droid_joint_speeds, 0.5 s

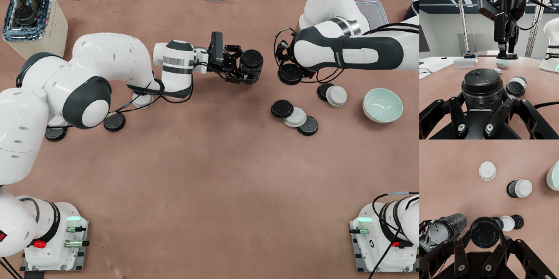R joints 25 8 5 -126 3 135 67, 475 -243 174, -1 4 -100, -62 -79 -3, 74. L joints -36 58 -6 -79 -108 130 139, 552 -128 102, 1 -98 -22, -100 -2 0, 84. Camera -97 15 1034, 36 1 -93, 0 -100 -1

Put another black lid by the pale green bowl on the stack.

[0.11, 0.33, 0.01, 0.51, -0.04, -0.18, 0.23, 0.62, 0.00, 0.00, 0.00, 0.00, 0.00, 0.00, 0.00, 0.18]
